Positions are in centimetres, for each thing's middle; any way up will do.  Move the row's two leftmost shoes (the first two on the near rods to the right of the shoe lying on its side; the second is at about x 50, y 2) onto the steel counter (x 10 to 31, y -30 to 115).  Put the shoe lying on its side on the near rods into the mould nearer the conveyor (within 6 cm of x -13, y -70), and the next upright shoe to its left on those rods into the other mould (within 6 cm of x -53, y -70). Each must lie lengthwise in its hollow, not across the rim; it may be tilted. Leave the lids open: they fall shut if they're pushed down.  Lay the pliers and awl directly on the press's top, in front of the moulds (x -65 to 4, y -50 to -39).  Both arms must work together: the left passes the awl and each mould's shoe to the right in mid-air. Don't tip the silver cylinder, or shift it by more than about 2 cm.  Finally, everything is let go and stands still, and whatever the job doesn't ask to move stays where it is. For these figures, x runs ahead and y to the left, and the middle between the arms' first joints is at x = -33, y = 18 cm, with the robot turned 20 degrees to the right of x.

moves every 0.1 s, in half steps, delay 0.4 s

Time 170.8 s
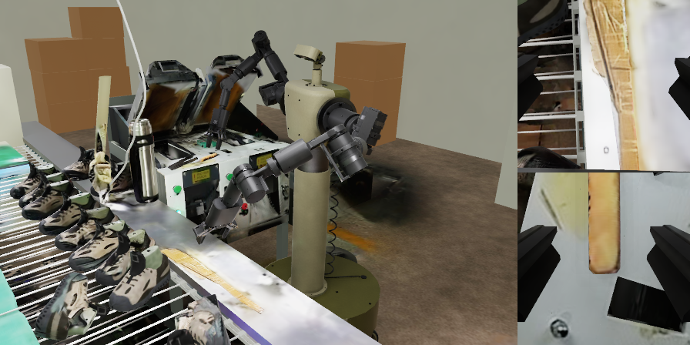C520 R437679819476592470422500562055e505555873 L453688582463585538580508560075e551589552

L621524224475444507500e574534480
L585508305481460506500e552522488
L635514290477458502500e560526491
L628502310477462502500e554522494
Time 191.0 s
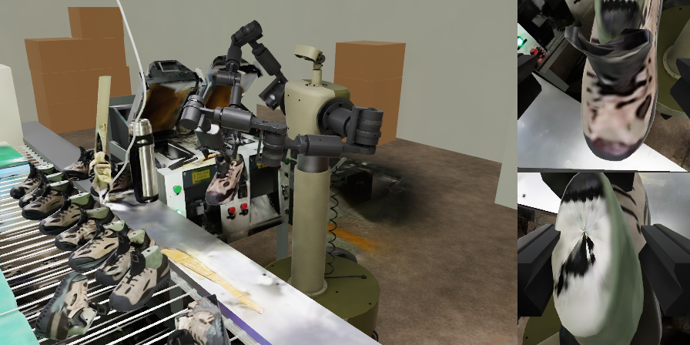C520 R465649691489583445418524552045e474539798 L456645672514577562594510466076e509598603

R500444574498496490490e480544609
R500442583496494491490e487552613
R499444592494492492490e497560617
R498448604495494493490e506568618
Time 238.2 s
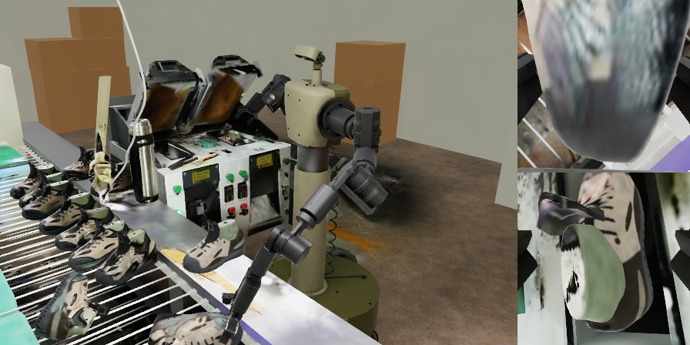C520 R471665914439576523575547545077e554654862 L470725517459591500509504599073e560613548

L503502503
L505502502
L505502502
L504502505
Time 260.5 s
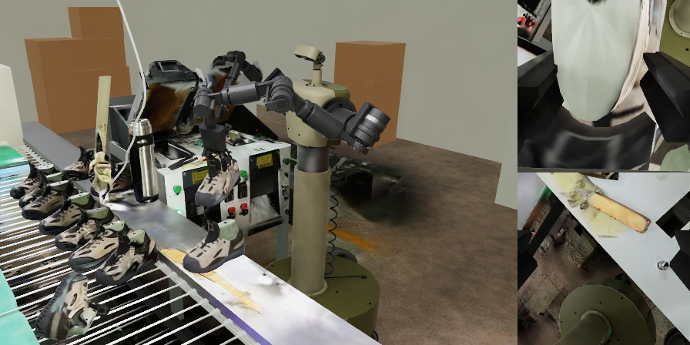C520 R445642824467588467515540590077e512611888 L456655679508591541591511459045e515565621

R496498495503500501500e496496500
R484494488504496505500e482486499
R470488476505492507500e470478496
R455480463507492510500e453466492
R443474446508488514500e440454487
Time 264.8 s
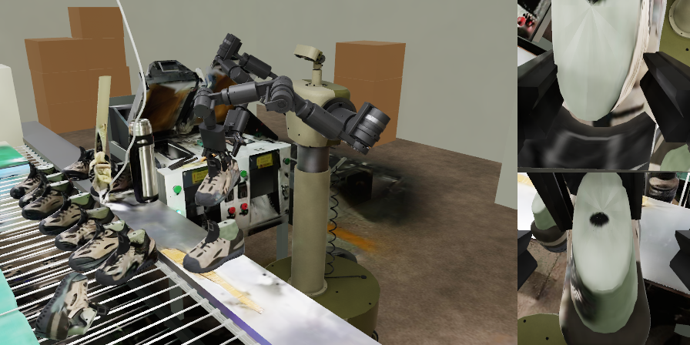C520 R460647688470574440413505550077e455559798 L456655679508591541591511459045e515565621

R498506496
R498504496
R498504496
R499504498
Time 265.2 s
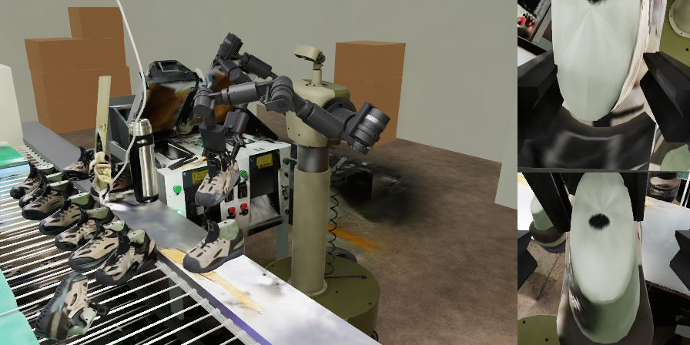C520 R459649687470574440413505549077e455559797 L456655679508591541591511459045e515565621

R499504498500502500500e508490492
R498502496e509488491
R498502496
R498504496
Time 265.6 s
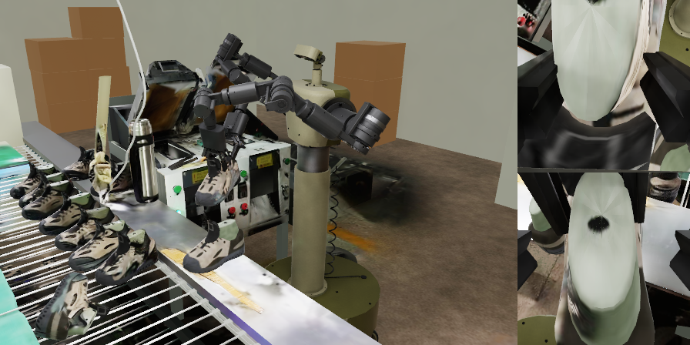C520 R459650686470574440413505550077e455559796 L456655679508591541591511459045e515565621

R498504496
R499504498
R499504498
R498502496
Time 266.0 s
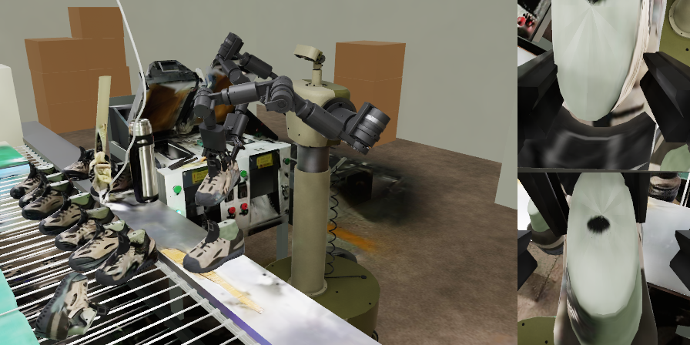C520 R459650685469574440414505550077e456558795 L456655679508591541591511459045e515565621

R499502498500500500460e507492495
R500500500500500500460e507490497
R500498500500500500460
R500500500500500500460
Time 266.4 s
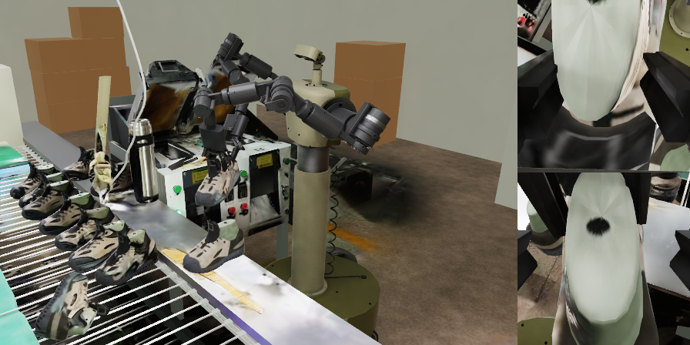C520 R458651685469574440414505550077e456558794 L456655679508591541591511459045e515565621

R499500498500500500460
R500500500500500500460
R500500500500500500460
hold
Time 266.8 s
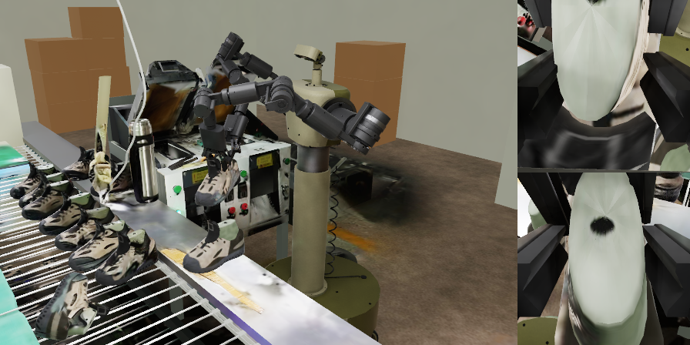C520 R459651684470574440414505550046e457557794 L456655679508591541591511459045e515565621

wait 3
L500500500500500500533
L500500500500500500533
L500500500500500500532
L499502498498500501514
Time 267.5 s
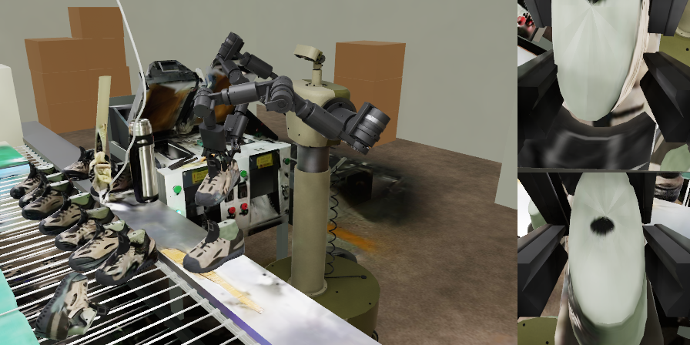C520 R459651684470574440414505550046e457557794 L456655679508591541591511459045e515565621

hold
hold
hold
hold
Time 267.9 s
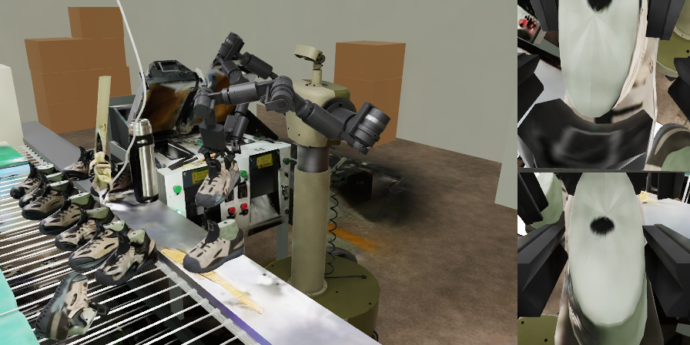C520 R459653685470575441414505550046e457557793 L456655680508591542591511459076e515565621

L499492492
L496482486
L495478485
L495476483
L495476483
L497478484
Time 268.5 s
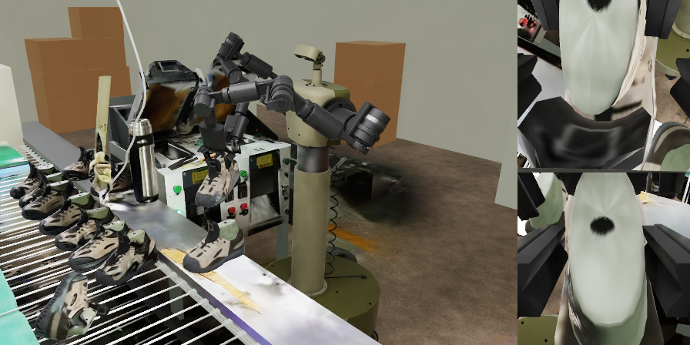C520 R459653685470575441414505550046e457557793 L455654679508591541591511459076e515565621

L497478484
L495476485
L495478485
L497478484
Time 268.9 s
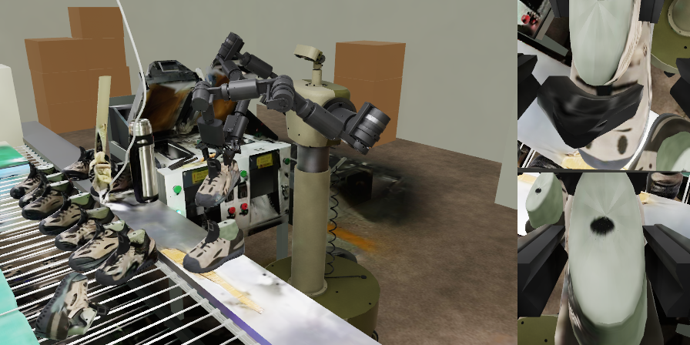C520 R459652685470575441414505550046e457557793 L454649675508591541591511459076e515565620

L498486490
L499498498
hold
hold
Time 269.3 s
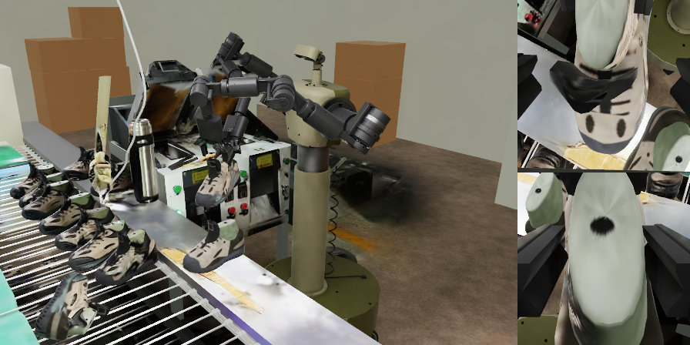C520 R459652685470575441414505550046e457557793 L453644672507591541591511459076e515564620

R495500504502504499490e500500500
R481502513501512497490e500498500
R463504525502524495490e501498502
R446502541503536492490e502498504
R435502555502548490490e500498504
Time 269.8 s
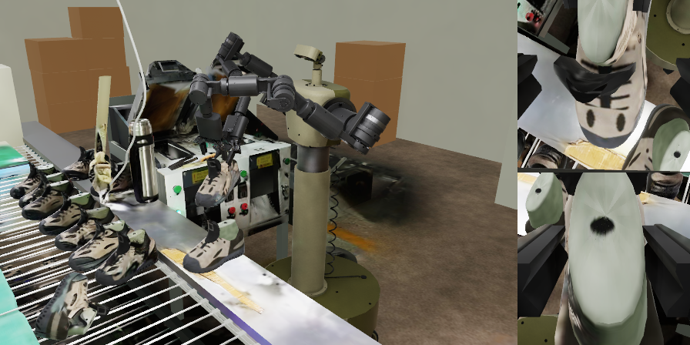C520 R459652685469575441414505551046e457557793 L453642671507591541591511459076e515564619

R426502570502556490490e500498504
R423498584503562492490e501498506
R424494599503570492490e501498506
R429490612501574493490e501496508
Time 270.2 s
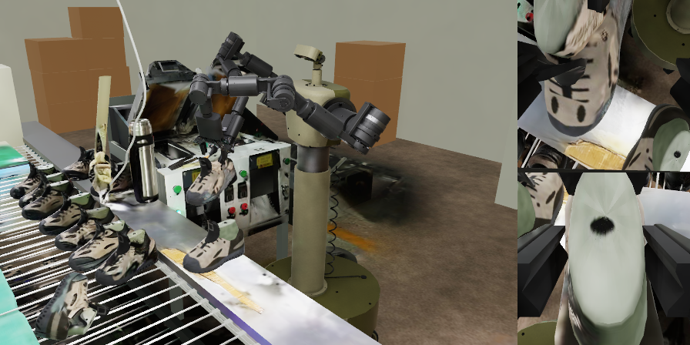C520 R450653692461577450427508568046e457557794 L453642671507591541591511459076e515564619

R439484623499578494490e500496511
R449478632499580498490e500496511
R463474634498580501490e501496508
R476470635500578504490e501496508
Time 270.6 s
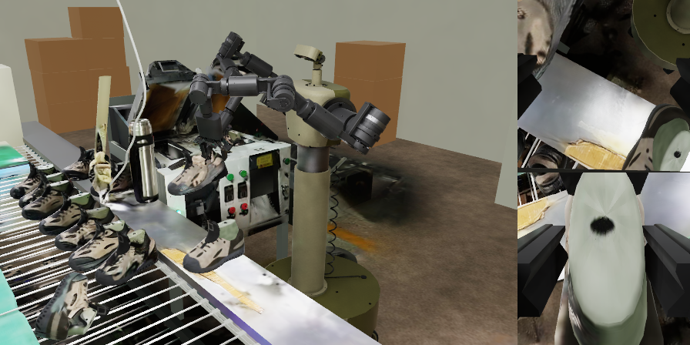C520 R434652710447581474469511595046e457557795 L453642671507591541591511459076e515564619

R488464632501576506490e501498508
R501460626501572508490e501498508
R510458618502566510490e501498508
R518456606505560511490e501498506
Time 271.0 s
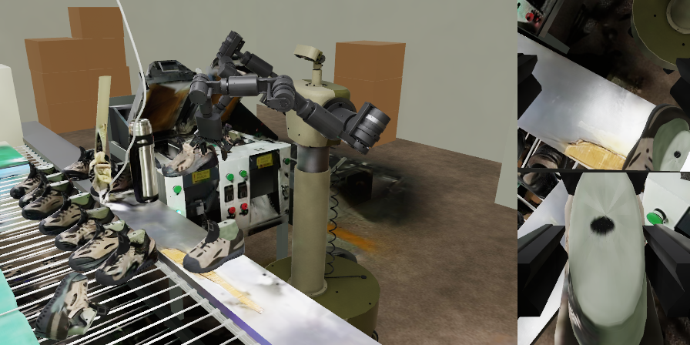C520 R424647738442581507529513595046e457556797 L453642671507591541591511459076e515564619

R521456591505554511490e502498504
R523462577505544511490e501498506
R520468561504536509490e501498506
R517474543505526507490e502498504
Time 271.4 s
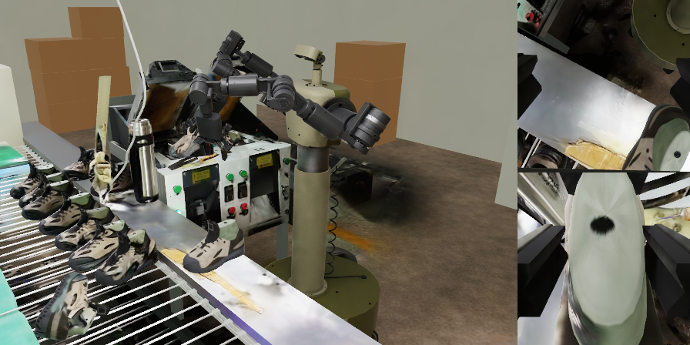C520 R424638764448577537572517568046e457555798 L453642671507591541591511459076e515564619

R509484526502514504490e501498502
R505494511e500500504
R502498504
hold
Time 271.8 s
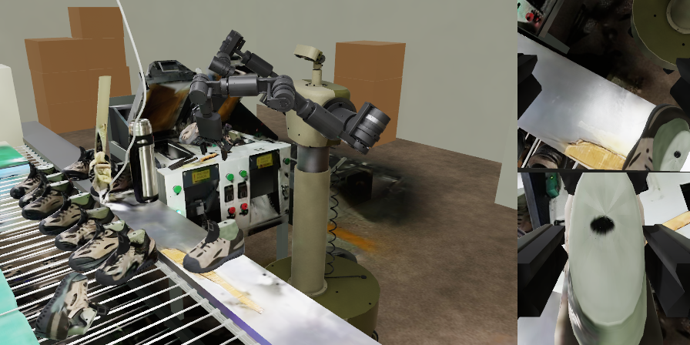C520 R428631778456572553588521543046e457555799 L453642671507591541591511459076e515564619

hold
hold
hold
hold
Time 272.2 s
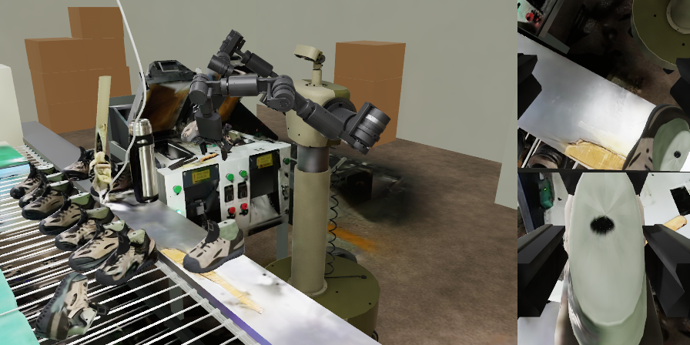C520 R429630780457572555589522540046e457555801 L453642671507591541591511459076e515564619

R495502504e499502503
R479504512499500498490e497504517
R457508526498498495490e493506538
R437512541495496493490e492508560
R423516558495496493490e492514576
R412518574495496493490e494518586
R409520591497494493490e499522592
R410520608499494494490e505526596
R414522623501494493490e510530596
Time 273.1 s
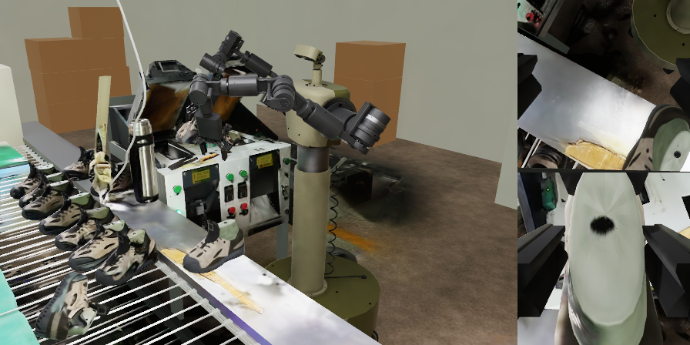C520 R418632787459574553589519542046e456557810 L453642671507591541591511459076e515564619

R424524630504494494490e515532594
R437526630507494495490e520532585
R452526624507494495490e522530575
R466522607507494495490e523526562
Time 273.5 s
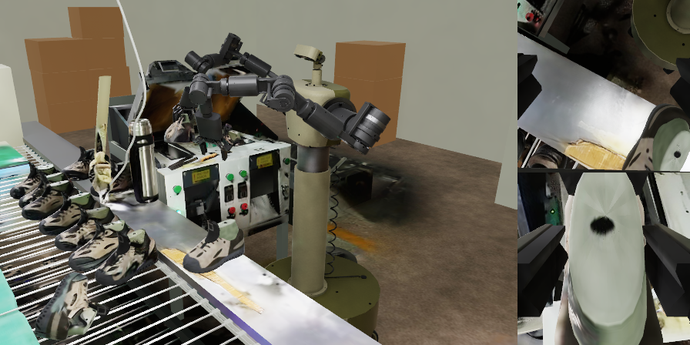C520 R399636807461577550587514547046e456561829 L453642671507591541591511459076e515564619

R479516581505496496490e518520545
R489510549e511512526
R495504518e504504509
hold
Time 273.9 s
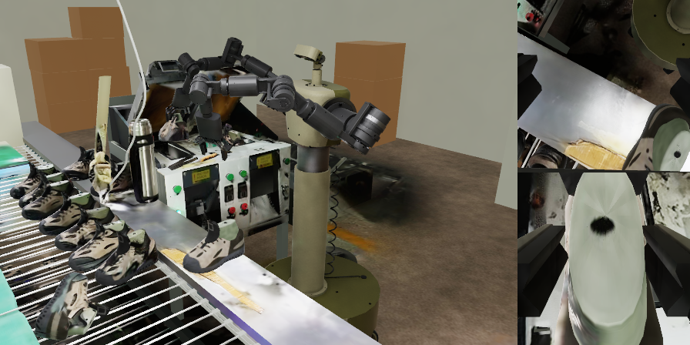C520 R387641834462577552585507552046e460568845 L453642671507591541591511459076e515564619

hold
hold
hold
hold
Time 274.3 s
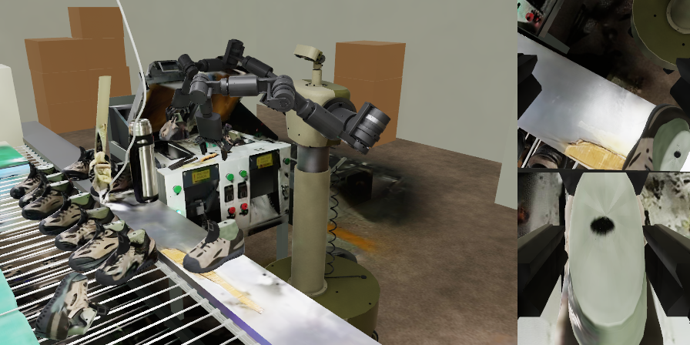C520 R386643843463576553585505553046e462570851 L453642671507591541591511459076e515564619

R496510506
R491520510
R492526512
R492526512
R492524512
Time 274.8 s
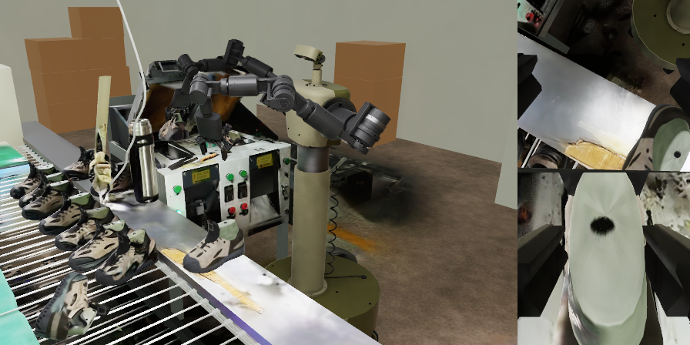C520 R385643842462576552585506553046e462570851 L453642671507591541591511459076e515564619

R491524510
R491526510
R495518509
R496518511
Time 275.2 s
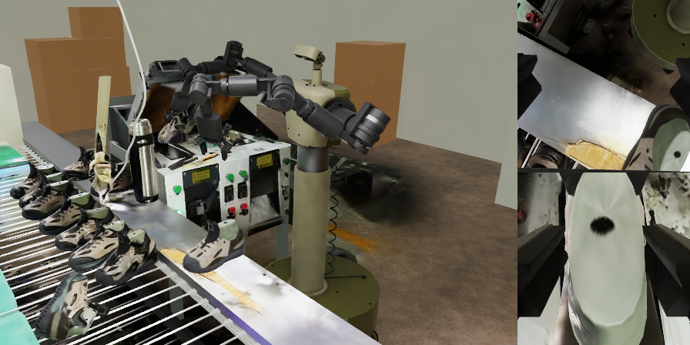C520 R383648845462576552585505553046e461572852 L453642671507591541591511459076e515564619

R494522511
R492526512
R491526510
R492526512
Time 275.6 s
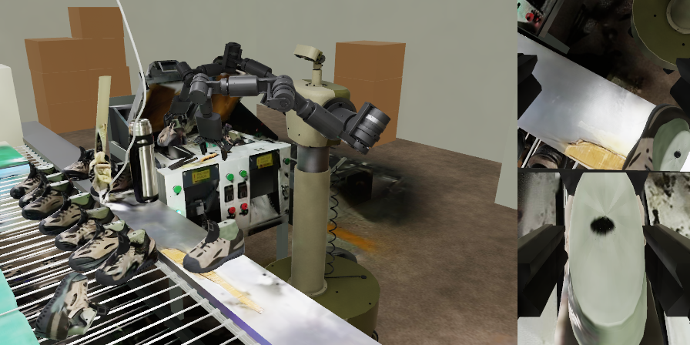C520 R382653847462576552584505553046e461574852 L453642671507591541591511459076e515564619

R492524512
R492524512
R495518509
R495518509
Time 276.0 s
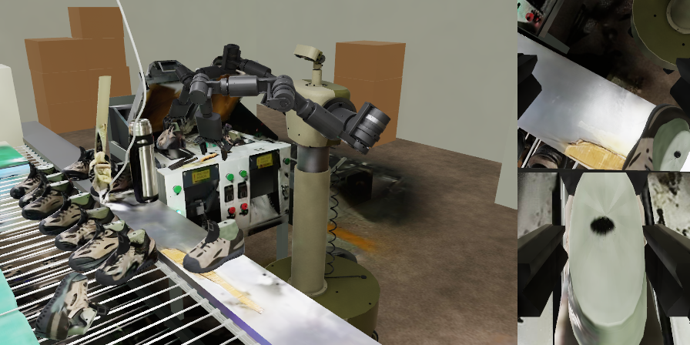C520 R380658849462576552584505553046e460576853 L453642671507591541591511459076e515564619

R493522510
R492526512
R492526512
R492524512
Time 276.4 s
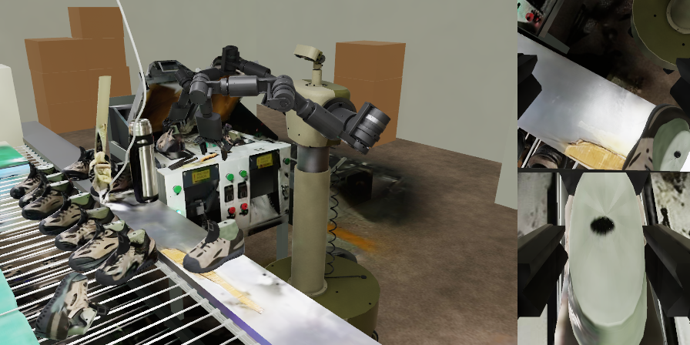C520 R379662851462576552584505553046e460578853 L453642671507591541591511459076e515564619

R492524512
R492526512
R495518509
R499512503
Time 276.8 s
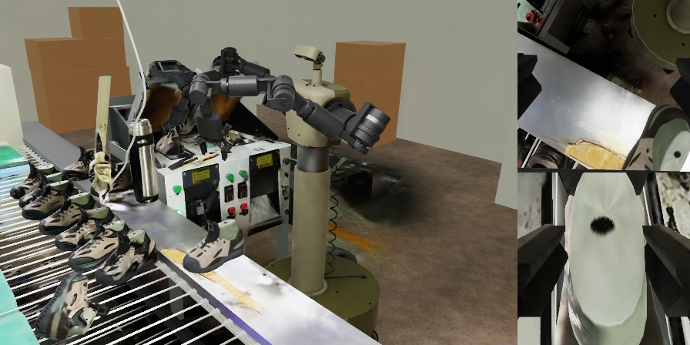C520 R377667853462576552584505553046e459581854 L453642671507591541591511459076e515564619

R500512500
R500514500
R501514502
R505514496
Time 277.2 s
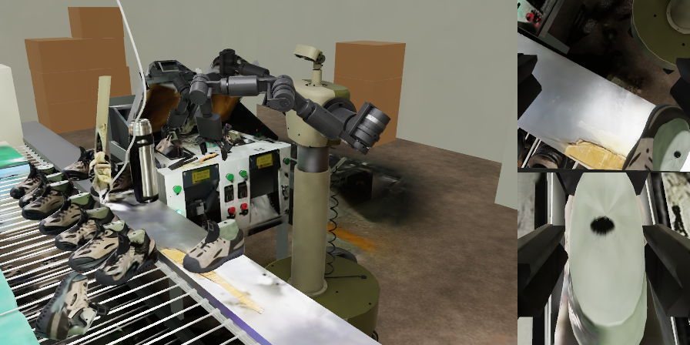C520 R376672855462577552584505553046e458582854 L453642671507591541591511459076e515564619

R509514490
R510516487
R510516487
R511516486
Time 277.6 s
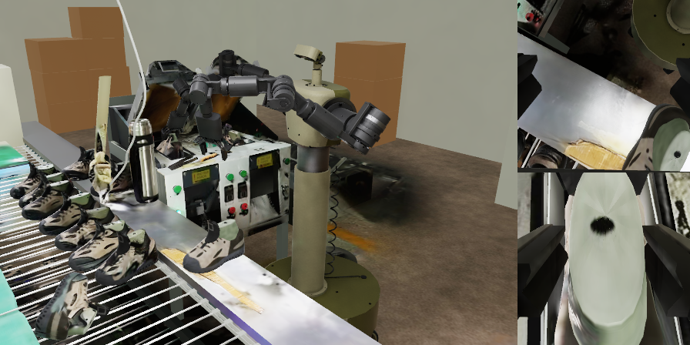C520 R376674855462576552585506553046e458583853 L453642671507591541591511459076e515564619

R511516486
R511516486
R511516486
R511518486
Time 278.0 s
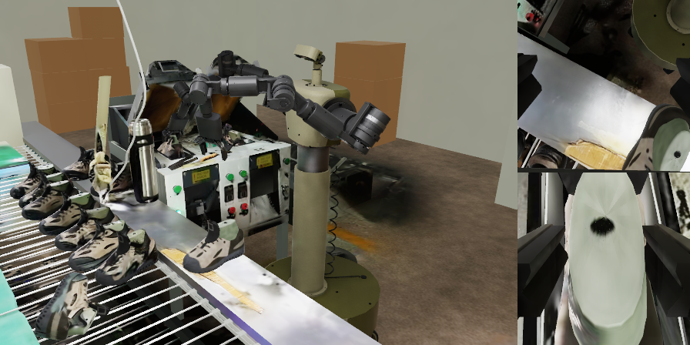C520 R377677853462576553584506553046e457584852 L453642671507591541591511459076e515564619

R511518486
R508510492500500500532
R504504498500500500533
R502502499500500500531
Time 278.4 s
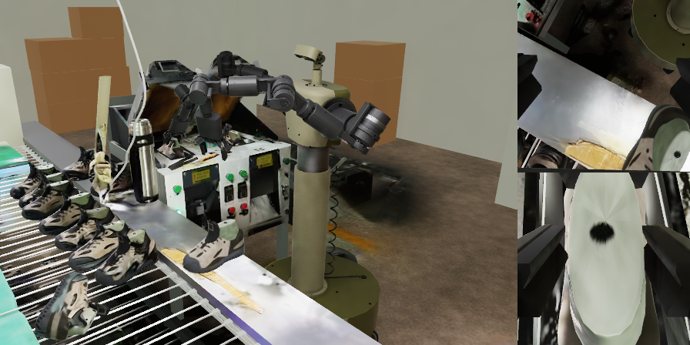C520 R379679850461576552584506553046e456585851 L453642671507591541591511459076e515564619

R502502499499500498513
hold
hold
hold
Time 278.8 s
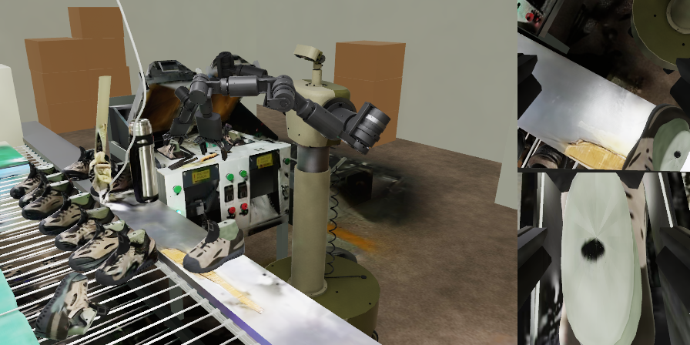C520 R380681848461576552584506553070e455585851 L453642671507591541591511459076e515564619

hold
R505490496
R506478493
R505472491
R505472491
R506476493
